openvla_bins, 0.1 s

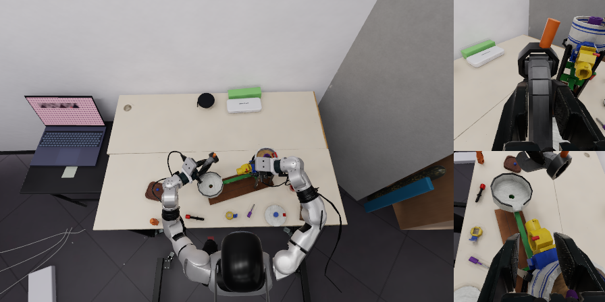R 98 70 894, -77 13 62, 1 -98 21, 38. L -80 50 940, 75 -48 44, 65 66 -38, 22. Camera 1116, -1 -44 -90

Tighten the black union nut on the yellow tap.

126 128 129 128 129 127 124 132 132 129 129 131 136 32
